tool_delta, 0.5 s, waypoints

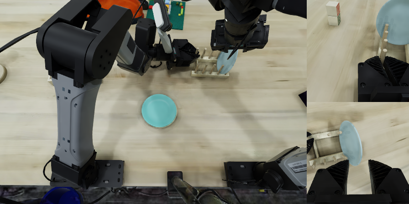R 229 382 312, 39 86 33, 92 -33 -22, 37. L 148 489 374, 97 21 15, 16 -3 -99, 7. Camera 530, -1 93 36, 100 1 0

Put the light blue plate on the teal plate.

R497496523500500500501 L500497498501500499493
